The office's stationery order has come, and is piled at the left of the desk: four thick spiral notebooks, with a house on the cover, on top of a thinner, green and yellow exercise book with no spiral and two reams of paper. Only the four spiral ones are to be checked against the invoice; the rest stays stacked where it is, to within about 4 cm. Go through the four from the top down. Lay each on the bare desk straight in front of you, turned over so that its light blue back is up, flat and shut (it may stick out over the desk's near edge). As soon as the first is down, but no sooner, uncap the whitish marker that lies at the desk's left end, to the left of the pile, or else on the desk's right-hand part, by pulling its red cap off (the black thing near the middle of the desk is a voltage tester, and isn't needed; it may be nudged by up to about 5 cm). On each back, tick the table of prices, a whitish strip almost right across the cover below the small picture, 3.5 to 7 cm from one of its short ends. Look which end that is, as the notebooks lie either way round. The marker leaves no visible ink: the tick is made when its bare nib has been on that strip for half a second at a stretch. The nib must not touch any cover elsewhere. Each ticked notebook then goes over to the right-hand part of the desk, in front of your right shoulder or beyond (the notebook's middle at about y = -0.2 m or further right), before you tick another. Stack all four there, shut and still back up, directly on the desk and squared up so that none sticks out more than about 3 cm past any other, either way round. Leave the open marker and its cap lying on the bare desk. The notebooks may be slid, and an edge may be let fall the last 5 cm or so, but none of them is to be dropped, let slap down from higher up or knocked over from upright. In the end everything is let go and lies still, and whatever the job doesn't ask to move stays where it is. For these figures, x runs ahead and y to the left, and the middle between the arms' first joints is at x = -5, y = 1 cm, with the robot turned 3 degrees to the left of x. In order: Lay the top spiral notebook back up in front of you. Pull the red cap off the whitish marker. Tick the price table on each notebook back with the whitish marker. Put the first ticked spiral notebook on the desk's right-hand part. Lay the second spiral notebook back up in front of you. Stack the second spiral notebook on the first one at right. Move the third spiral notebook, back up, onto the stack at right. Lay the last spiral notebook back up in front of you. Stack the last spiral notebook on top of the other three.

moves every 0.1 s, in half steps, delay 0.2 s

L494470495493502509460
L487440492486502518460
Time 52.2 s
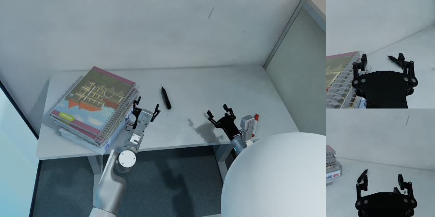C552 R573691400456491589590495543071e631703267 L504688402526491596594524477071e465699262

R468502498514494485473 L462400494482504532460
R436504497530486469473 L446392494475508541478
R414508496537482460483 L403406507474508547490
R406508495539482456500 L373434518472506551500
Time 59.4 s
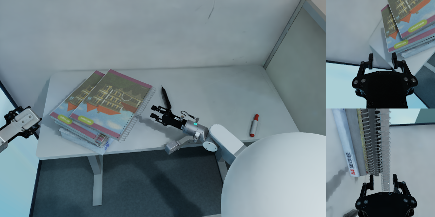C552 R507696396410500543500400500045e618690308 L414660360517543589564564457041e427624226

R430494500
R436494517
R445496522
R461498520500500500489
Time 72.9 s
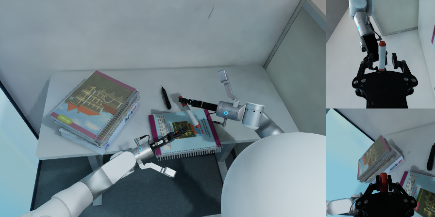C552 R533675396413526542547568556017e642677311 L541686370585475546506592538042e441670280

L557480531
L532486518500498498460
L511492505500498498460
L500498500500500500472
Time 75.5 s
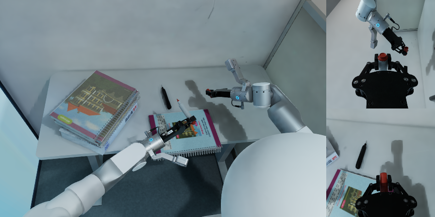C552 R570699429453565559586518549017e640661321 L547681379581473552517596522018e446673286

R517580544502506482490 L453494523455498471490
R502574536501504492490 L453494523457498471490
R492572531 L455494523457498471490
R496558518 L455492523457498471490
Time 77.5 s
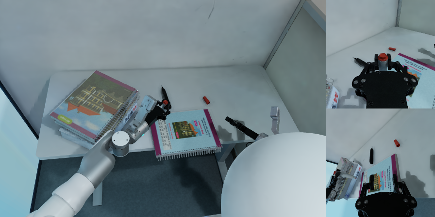C552 R589702389445530578563577514044e667675272 L522687402561505579579500439017e443672281

R415578398493522560500
R406580407492522555500
R404582410492522553500
R403566453496524536500
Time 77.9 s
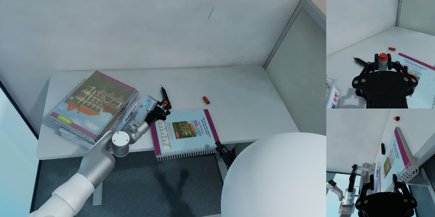C552 R574714366451508587523597504044e653689249 L522688402561505579579500439018e443672281

R406556495496526518500
R425522538501526510500
R443512560500524504500
R462504570500522500500
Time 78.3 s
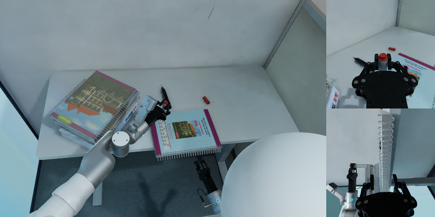C552 R555727360467500594501600500044e628700242 L523688402561505579579500439018e443672281

R472498571500518500500
R485498543500510500500
R496496514
hold
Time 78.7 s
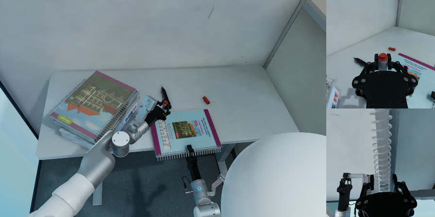C552 R548728372481501598500600499044e612705250 L523687402561505579579500439018e443672281

hold
hold
L500530500498500502490
L500560500
L502564498496502504490
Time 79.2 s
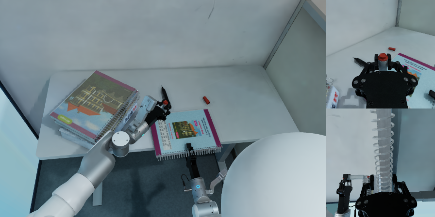C552 R548728373482500598500600500044e610706251 L522688402561505579579500439018e443673281

L502550498
L502532500
L502530500
L502518500
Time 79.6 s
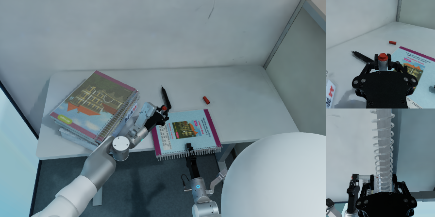C552 R548728373482500598500600499044e610706251 L522698402561507579579501439018e445675281

L502516498
L500514498
L500514498
L500514498
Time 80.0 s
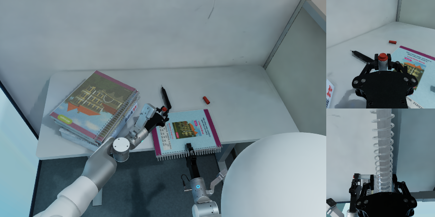C552 R548728373482500598500600499044e611706251 L523699402561506579579501439018e445676281

L500514498
L500512498
L500510498
L500510498
L500510498
L500510498
L500510498
L500510498
L500510498
L500510498
L500510498
R500500500500500500460 L498476498
R500500500500500500460 L498442498
R500500500500500500470 L466398496497500510490
R500500500500500500483e520502520 L432366498498500516490
R514470502500500500483e540500517 L399358500501500526490
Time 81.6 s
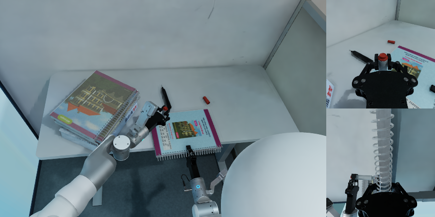C552 R548728373482501598500600499018e611706251 L522695401562511578579500438018e443672281

R528438503502500500482 L392370498498502532490
R577440509 L369392497495502546490
R617458516506504501490 L355418497491502557490
R649474521504508498490 L341450502488500565490
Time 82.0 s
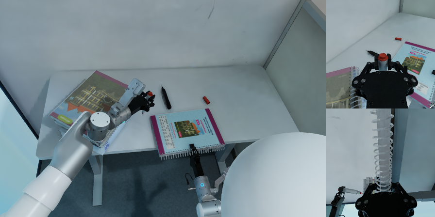C552 R553723374481503598500600497018e619705252 L503673399559529575575513436018e432656277

R649478519504504500490 L339472502486502569490
R653476520506504501490 L342492508486502569490
R655476520506506501490e561468477 L345500518486502567490e512458534
R653478520506506501490e553468480 L360514528487504561490e521468545
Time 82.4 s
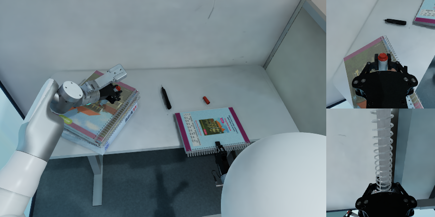C552 R583722377485504599500600496018e635700248 L470668398538563568560540430017e429642277

R655480520506506501490 L367522537488504553490
R645482521506506499490 L371532539486504549490
R635484520506506499490 L376532544489502547490
R597504515506504501490 L401528539492502537490
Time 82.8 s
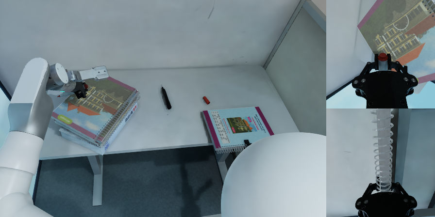C552 R615721381488503599500600497018e647693244 L439675404507580559536553424017e433635286

R563522513 L426520532493502529490
R525528509 L462506518496500516490
R511520509 L497496510
R503512506502502500538 L504492504
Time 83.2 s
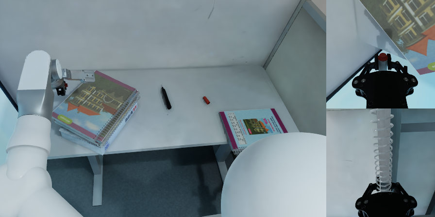C552 R632726382490502599500600498018e651690245 L419681410486584553521555419017e441633296

R501504506500502500538 L504492504
R500500504500500502532 L504492502
R498502502500500502512 L504492502
Re492504499 L502494502
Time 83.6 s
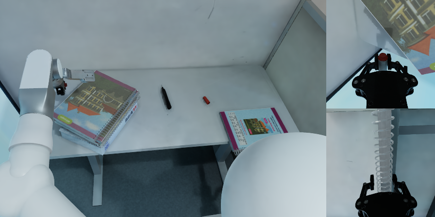C552 R634727383490500600501600500049e650692247 L418681411485584553521555419017e442632297

Re494504499 L500496502
hold
hold
R498498496480498498500
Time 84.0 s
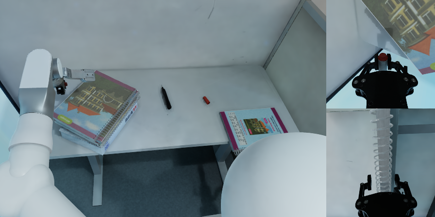C552 R633728383491500600500600500055e650692246 L419681411485583553521555419018e442632297

R501498492460498495500
R502486484447496492500
R498486480434494492500
R498478486447492492500e530474516
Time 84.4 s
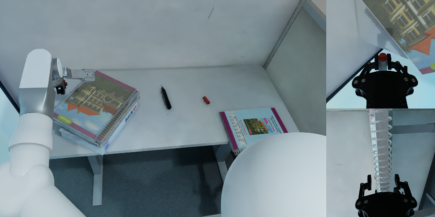C552 R634729382490522597502598478055e655687245 L419681411485583553521555419018e442632297

R497478492459494493500e507498523
R500484498478498497500
R501480508
hold
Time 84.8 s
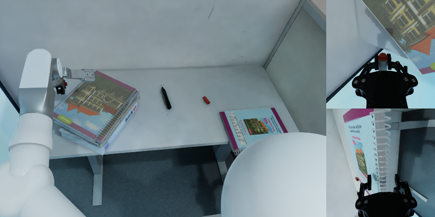C552 R634728379489558581508582443055e662681248 L419681411485583553521555419018e442632297

hold
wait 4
R499494508 L489528505
R496488516 L479558510
R495476524e480526516 L479578506
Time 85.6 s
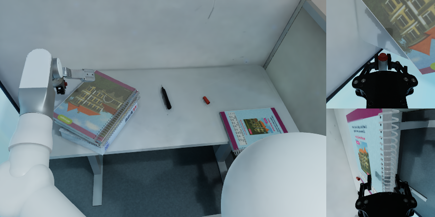C552 R634726379489558581508582443055e662681249 L418681411486583554520556420018e442633298

R496460532e473532521 L485578504
R494460550506502503500 L502560500
R495470562506502501500 L515544496
R491484561 L523524495
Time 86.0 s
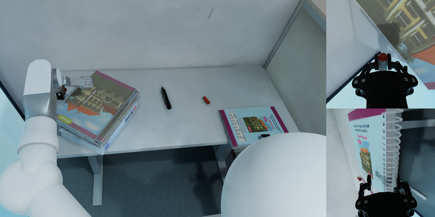C552 R633723384488559580508580441056e659685253 L415694413486583554521556420018e445637300

R491488559e470528553 L519512492
R492490503e474522497 L525506493
R488488450506498501500 L535508494
R448472444525482475488 L551508494
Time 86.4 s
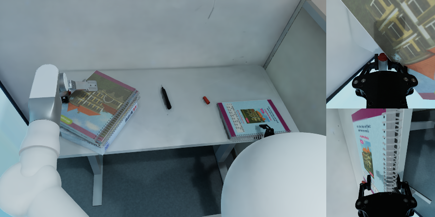C552 R632721393489559580508581442056e656689261 L418697413485583554521556420018e443639299

R406454463542468450488 L563508495
R371454465547458441492 L571508494498506498490
R365450468552454437500 L569508494498506498490
R363452468552454437500e508492503 L567508494
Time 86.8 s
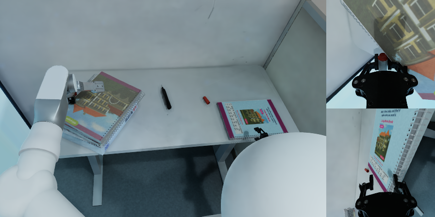C552 R619712386488541591537586466046e657687252 L426697412484582554522557421018e442639297

R365454470552456437500e504500519 L567508494
R366460478553460438500 L538476484500504496490
R369464485556462436500 L505446476503502494490
R370476491556464434500 L470412462509498489490
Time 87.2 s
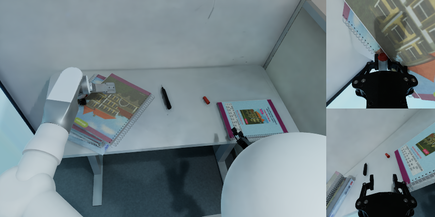C552 R592700380471512595579559517045e659686255 L437696411485583554521556420018e440639295

R369480497558468432500 L454398446514496485490
R371490501560472434500 L443410419523494476490
R371494503562472437500 L443426401530494469490
R372502509562474435500 L431450381530490467490
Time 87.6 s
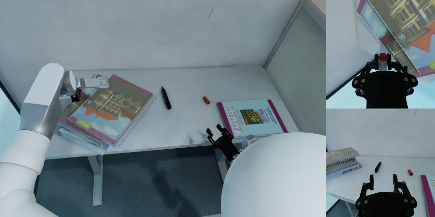C552 R565695379449492585586498551045e655689267 L433679403494579561527560425018e432635282

R374506514564478435500 L436460376530490463490
R375510516564478435500 L436468372530490463490
R373512516564478435500 L434468372530490465490
R377512516566480437500e436492585 L444478391523490472490
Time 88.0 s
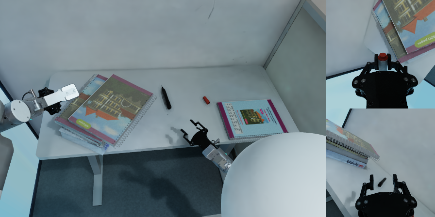C552 R538695380428486568558434548045e645692284 L423666381511561579548566442018e423636251

R377512516564480437500e432482585 L450486410519490478490
R402510515550484449500 L477496451510496487490
R422504511541486460500 L486508480e506486485
R459506505521492478500 L500508496e500488500
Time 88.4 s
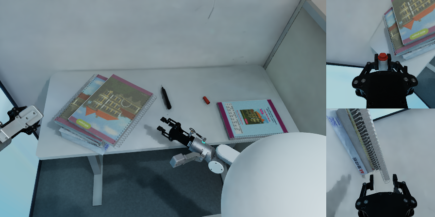C552 R513698383415495552514402513045e634690301 L414659361517542589563565457018e426632227

R486500500505498494500 L498508496
R498506498 L498504496
R498506496
R498506496
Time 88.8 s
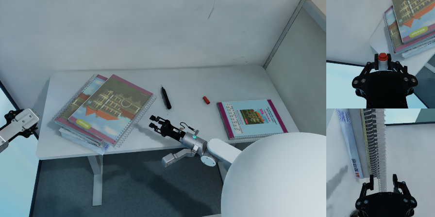C552 R506698385412500548500400500045e629687307 L414660360517542589564564458018e426630225

R498504496
R498504498
hold
hold
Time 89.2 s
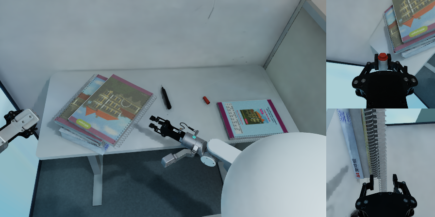C552 R506699385412500548500400500045e628687307 L413661360517542589564564458018e427630225

hold
R477500505500502500500
R452500511500504500500
R437496519
R434498529500502500500
R440496533
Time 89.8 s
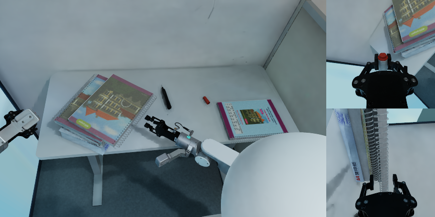C552 R500699386413500549500400500045e622688309 L413661360517542589564564458018e427630225

R448494532
R465496524502500500489
R476496517502500500489
R489498509500500500460
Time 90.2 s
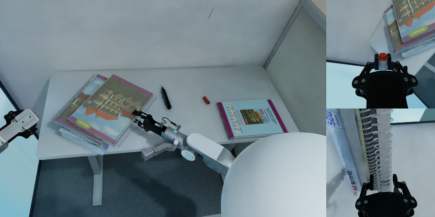C552 R488699391413500549500400501043e610686312 L413660360517542589564564458018e427630225

R496494504500500500465
R500496502500500500479
R500498502500500500482
R500498502500502500482
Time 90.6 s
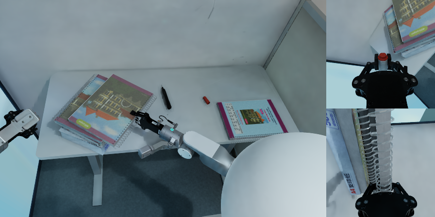C552 R486699393413500549500400500019e607685313 L413660360517542589564564458018e427630225

R500498502500502500482
hold
hold
hold
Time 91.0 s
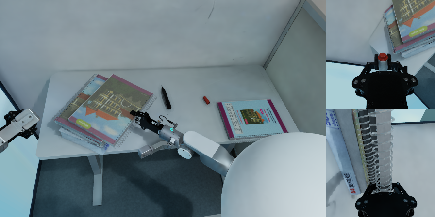C552 R486699393413500550500400500019e607685313 L413660360517542589564564458018e427630225

hold
R510464497502502514490
R521426494507506527490
R537376490511508544490
R546338485514508556490
R556330472515508560490
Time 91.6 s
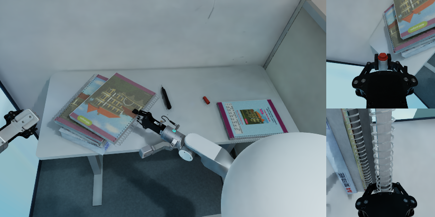C552 R489692392416490553511401498019e609687311 L413660360517542589564564458018e427630225

R567340463515506558490
R576350452515500558490
R583352447515498560490
R588364434513492562490
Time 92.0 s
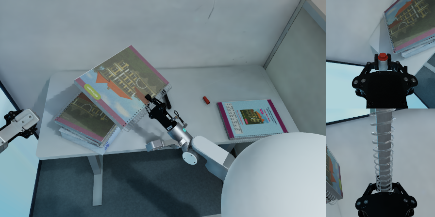C552 R501661386430453554548413488019e613692306 L413660360517542589564564458018e427630225

R594374422515484566490
R599392413510470568490
R601404407508456569490
R584434417501442563490
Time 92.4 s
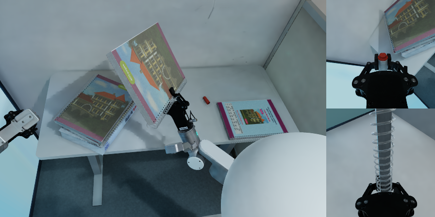C552 R519636372455422544583445489019e615695300 L413660360517542589564564458018e427630225

R564460431494428554490
R542484450487422545490
R527494461485420539490
R515504474482420532490
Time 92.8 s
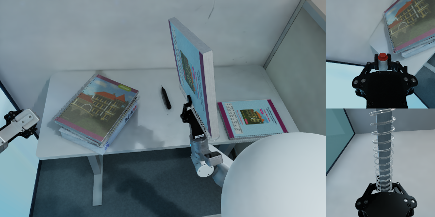C552 R534625358476408532594487533019e618697297 L413660360517542589564564458018e427630225

R510508479480418530490
R501524494472420529490 L535498510499504490490
R491538505467424526490 L572498518501508478490
R493582529449434526490 L605498528501510470490
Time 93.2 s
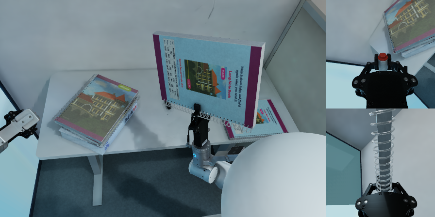C552 R538629355480409537558519579019e624693301 L414660360517542589565563457018e426630225

R500622550430436532490e514526451 L619500530500510466490
R507664563418448533490e510538429 L627498531500514464490
R509692561412458532490e507548406 L623498532500514464490
R520706555414474528490e498550391 L623504534500512466490
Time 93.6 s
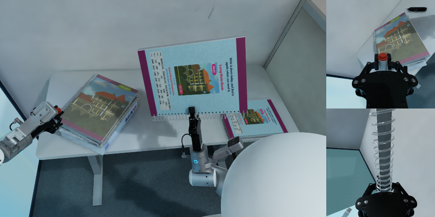C552 R535642362474420554526548583019e626694298 L435659365532536588575547453018e425631229

R525694541427490522490e492542396 L625506535500512466490
R528656523447504510490 L627514537498512468490
R526620515459506507490 L628518541499512470490
R527614509461506506490e487514442 L634526546499512472490
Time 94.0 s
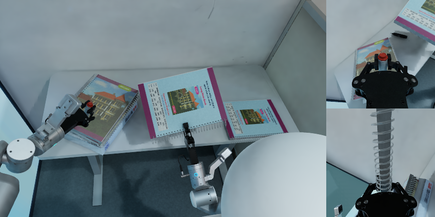C552 R538683372474458587505589545019e625702280 L460659373546525585581527448018e424634238

R528606503463508506490e485514440 L637534550499512474490
R532596500465510508490 L636540556499510478490
R532594500465510506490 L630548559498508480490
R520564498479506504490 L621552554498508482490e533570596
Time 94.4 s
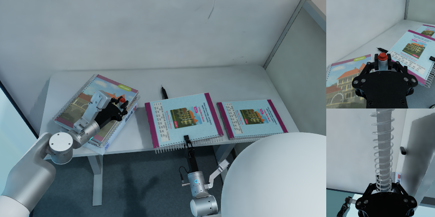C552 R543710374479487597502599514019e623705270 L486664383556514582581511443018e424641254

R510536499494504503490e482504478 L609558549498506486490e540572585
R504520502e478504481 L590564539499504492490
R504522504 L577566529500504496490
R504514504502502500526 L564568523
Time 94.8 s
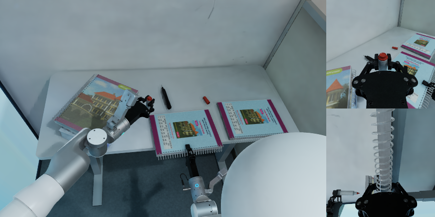C552 R547726373483502599500600498019e621705265 L508674394560508580580502440018e430653273

R504504502500502500526 L560566519
R504500502500500500522 L535540508
R504500500500500498506 L516514500
R504500500
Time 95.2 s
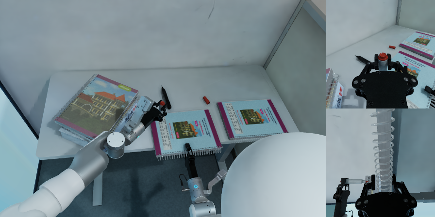C552 R546728374483500599499600500041e619706264 L520686399561507579579501439018e436660282

R504500502
hold
hold
hold
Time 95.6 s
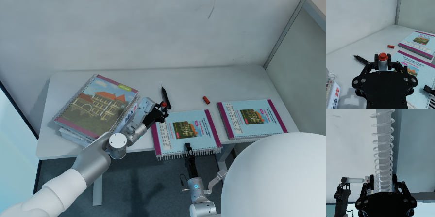C552 R547728374483500599500600500044e619706264 L521687399561507579579500439018e438662283

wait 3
L505530509
L512558518498500502490
L515564514
L511548509
L506538505
L504530500
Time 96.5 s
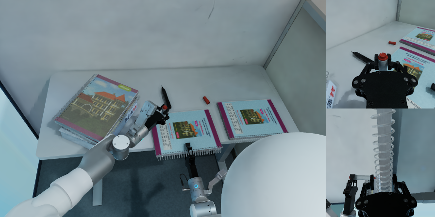C552 R547728374483500599500600500044e619706264 L522697402561508579579501439018e441665286

L502518498
L500516496
L500514496
L500514496
